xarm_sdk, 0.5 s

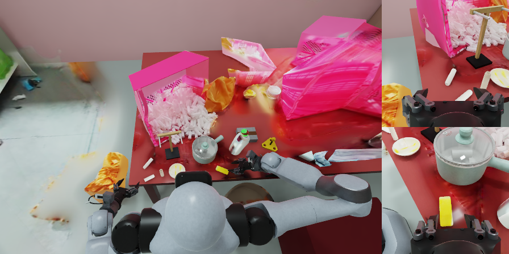R 381 -257 76, 31 50 -81, 85 -52 1, 53. L 301 316 148, 79 -24 -56, -26 -96 3, 90. Camera -115 19 1256, 56 -4 -83, -6 -100 0
right.set_servo_cartesian([380.7, -256.8, 75.7, 179.5, -36.3, 59.0])
right.set_gripper_position(501)
left.set_servo_cartesian([300.8, 315.7, 147.7, 176.7, -55.9, -12.6])
left.set_gripper_position(850)

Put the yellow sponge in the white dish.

right.set_servo_cartesian([376.8, -248.4, 58.7, 180.3, -35.1, 60.3])
right.set_gripper_position(494)
